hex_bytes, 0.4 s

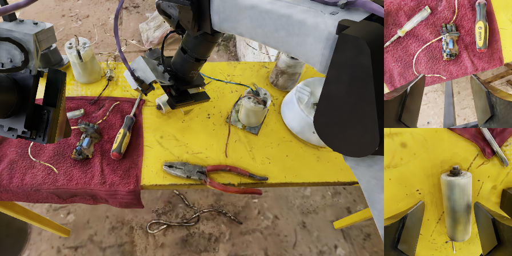R -22 444 365, -43 90 -12, -55 -15 83, 71. L -228 342 223, 15 83 55, 97 0 -25, 66. Camera 479, 2 84 54, 100 -3 0

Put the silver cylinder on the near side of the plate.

7C27EB8868028098003298008008008008008003EE
